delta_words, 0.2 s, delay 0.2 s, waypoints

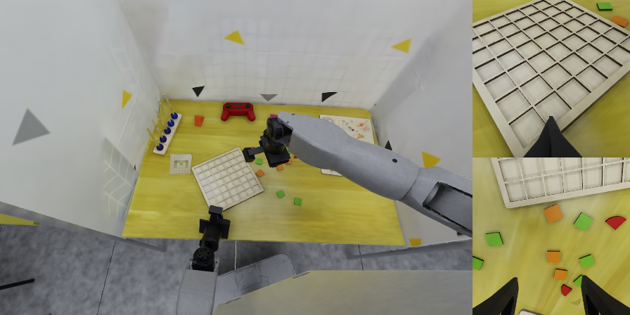R 118 746 356, 0 100 2, -30 -2 95, 55. L -66 863 200, 18 51 84, 98 1 -21, 0. Base. Head -17 64. Camera 886, -1 90 44, 100 1 0

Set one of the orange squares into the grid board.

R right 24 down 48 near 5 tipnear 1 open 3 L left 1 down 3 near 3 tipnear 1 B500500500
